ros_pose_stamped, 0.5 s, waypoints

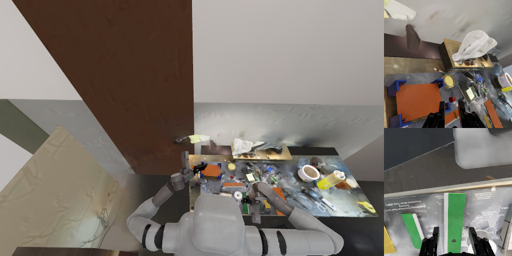R 245 -297 46, 1 -1 -100, 11 99 -1, 48. L 436 10 227, 64 -65 -41, -27 -69 67, 21. Camera -63 66 1197, 65 3 -76, 4 -100 -1
right_pose: {position: {x: 0.2452, y: -0.2970, z: 0.0462}, orientation: {x: 0.057, y: 0.998, z: -0.004, w: 0.005}}
right_gripper: {position: 0.0484}
left_pose: {position: {x: 0.4362, y: 0.0101, z: 0.2268}, orientation: {x: 0.839, y: 0.014, z: 0.377, w: 0.392}}
left_gripper: {position: 0.0213}

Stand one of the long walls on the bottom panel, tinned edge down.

right_pose: {position: {x: 0.2448, y: -0.2968, z: 0.0125}, orientation: {x: 0.058, y: 0.998, z: -0.002, w: 0.002}}
right_gripper: {position: 0.0495}
left_pose: {position: {x: 0.4361, y: 0.0102, z: 0.2267}, orientation: {x: 0.839, y: 0.014, z: 0.377, w: 0.392}}
left_gripper: {position: 0.0216}
